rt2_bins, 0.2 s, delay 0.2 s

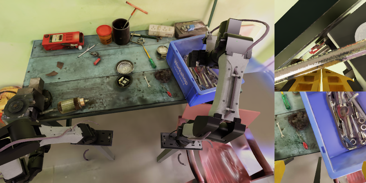R 268 -272 306, 47 0 -88, -1 -100 -1, 94. L 1 482 45, 89 33 -30, -7 78 62, 0. Camera -189 2 846, 49 1 -87, 4 -100 1

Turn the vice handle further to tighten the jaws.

0 128 128 128 128 128 128 0 128 128 128 128 128 128 255
